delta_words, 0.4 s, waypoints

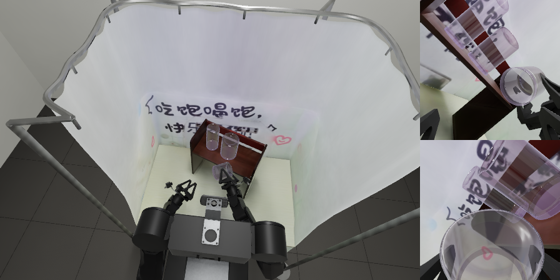R 107 1105 570, -29 -12 95, 51 82 26, 72. L -74 1179 535, 65 -22 73, 33 -78 -53, 99. Camera 1461, 2 82 57, 100 -2 0

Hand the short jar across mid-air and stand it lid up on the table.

R left 23 down 26 near 4 ccw 2 tipleft 18 close 6 L right 17 down 14 near 21 tipnear 1 cw 6 tipright 11
